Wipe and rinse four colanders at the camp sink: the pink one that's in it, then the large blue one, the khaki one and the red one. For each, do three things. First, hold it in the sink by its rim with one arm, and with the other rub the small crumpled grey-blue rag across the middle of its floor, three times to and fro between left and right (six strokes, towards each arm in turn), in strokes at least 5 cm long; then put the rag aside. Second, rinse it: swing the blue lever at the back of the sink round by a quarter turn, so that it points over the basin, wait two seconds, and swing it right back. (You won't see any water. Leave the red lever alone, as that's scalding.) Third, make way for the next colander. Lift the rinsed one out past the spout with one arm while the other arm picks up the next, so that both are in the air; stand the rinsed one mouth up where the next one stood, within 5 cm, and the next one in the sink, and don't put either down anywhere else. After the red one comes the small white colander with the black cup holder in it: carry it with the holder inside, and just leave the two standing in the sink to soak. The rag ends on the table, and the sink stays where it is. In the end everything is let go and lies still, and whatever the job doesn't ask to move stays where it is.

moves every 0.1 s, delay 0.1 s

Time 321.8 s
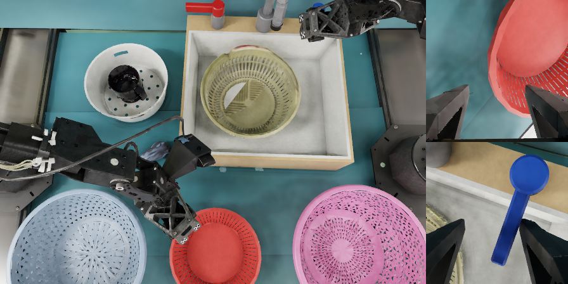C574 R555640349471587539595520525046 L487655250529591471564459436047

R510505507492516507500
R513506510492517507500
R517507512492517506500
R517506512494514504500
R516506511495512503500
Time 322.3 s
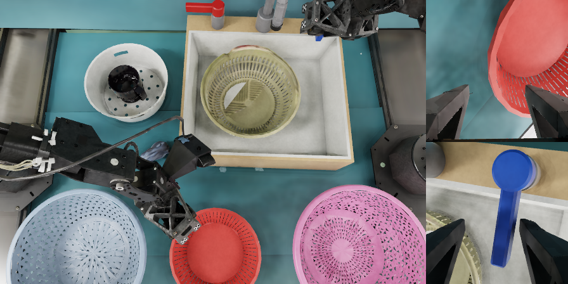C574 R556641351468588535595532506046 L487655250529591471564459436047

R513505508497508501500
R512504507498505500500
R511504507499504499500
R511504507499504499500
R512503507500504499500
